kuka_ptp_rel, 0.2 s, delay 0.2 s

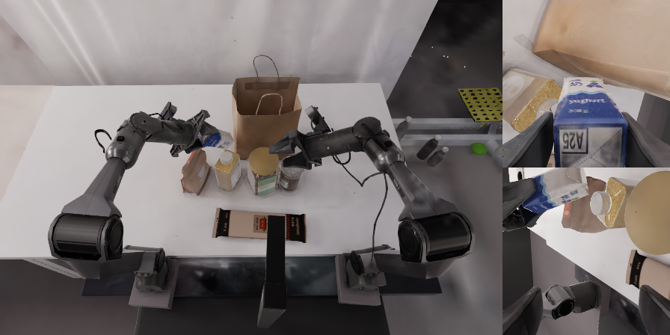R joints 16 78 -56 63 70 -13, 232 -60 258, 7 86 -51, 4 -51 -86, 72. L joints -8 75 -58 -47 52 -15, 312 139 237, 42 -59 -69, 30 -63 72, 46. Camera -183 14 900, 51 0 -86, 0 -100 0

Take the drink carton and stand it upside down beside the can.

R: PTP_REL {A1 -1.73, A2 -0.37, A3 -0.51, A4 4.83, A5 -0.39, A6 4.26}
R: GRIP(71.5)
L: PTP_REL {A1 -1.78, A2 -0.34, A3 0.52, A4 -7.87, A5 0.16, A6 0.15}
L: GRIP(41.7)
